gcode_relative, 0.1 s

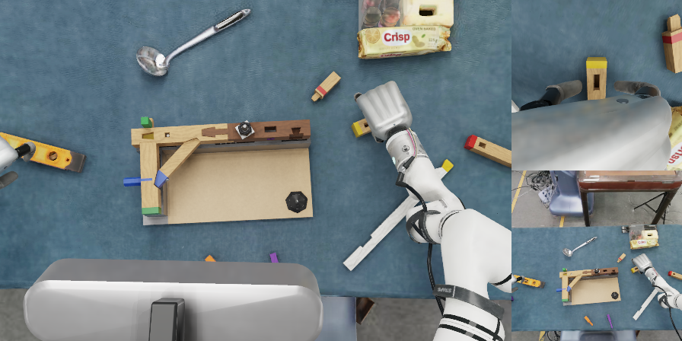R 499 -279 48, -1 1 -100, 92 40 0, 44, tips 3 95 123, -9 132 148, -17 78 93, -35 75 87, -51 83 81. L 374 366 213, -1 -29 -96, 74 -64 19, 26, tips -2 90 119, 19 115 149, 18 81 75, 34 84 74, 51 87 68. Camera 226 -42 1136, 15 0 -99, 0 -100 0

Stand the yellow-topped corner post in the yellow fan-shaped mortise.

T1 G91 G1 X0.3 Y-0.3 Z-4.2 A0.0 B-0.1 C-0.2 S50.1
T2 G91 G1 X0.0 Y0.0 Z0.0 A0.0 B0.0 C0.0 S31.8
